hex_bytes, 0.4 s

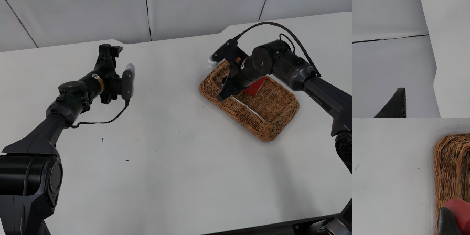R 145 754 430, -24 94 22, 68 1 73, 28. L -167 757 490, 27 59 76, -11 80 -58, 99. Camera 917, 0 92 40, 100 0 0

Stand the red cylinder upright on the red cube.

6DFB6D7CC7C681C90CC66800800800800800800010
